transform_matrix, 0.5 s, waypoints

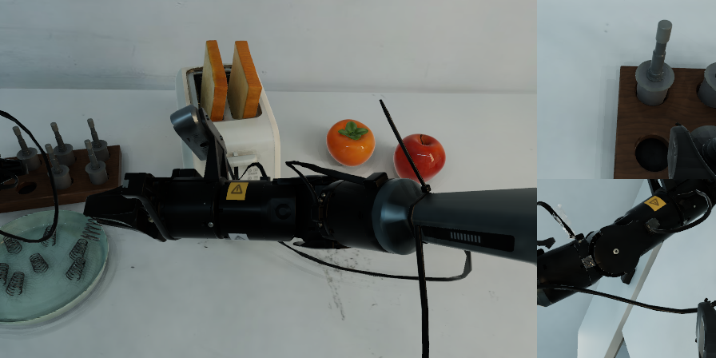R 334 186 174, 16 97 -17, 43 -22 -88, 14. L 495 413 81, 79 19 -59, 23 -97 -1, 26. Camera 19 29 507, 73 -2 -68, -1 -100 2
right matrix: 0.889 0.430 0.159 0.334 -0.067 -0.222 0.973 0.186 0.454 -0.875 -0.168 0.174; gripper: 0.014
left matrix: 0.571 0.233 0.787 0.495 0.132 -0.972 0.192 0.413 0.810 -0.006 -0.586 0.081; gripper: 0.026

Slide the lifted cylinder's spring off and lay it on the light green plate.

right matrix: 0.905 0.392 0.165 0.338 -0.083 -0.217 0.973 0.189 0.417 -0.894 -0.163 0.175; gripper: 0.010
left matrix: 0.571 0.258 0.779 0.504 0.149 -0.966 0.210 0.428 0.807 -0.003 -0.590 0.074; gripper: 0.000
